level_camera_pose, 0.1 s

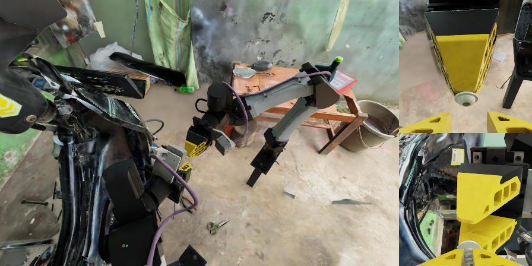R -30 456 259, -49 1 -87, -2 -100 0, 5. L -47 453 223, 47 38 80, 86 -1 -50, 22. Camera 1151, 0 81 58, 100 0 0
R493614315451501413498400500005 L488613306547538580586499450022

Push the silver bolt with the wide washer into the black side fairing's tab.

R493614315450501413498400500000 L488614307546538581587500451023
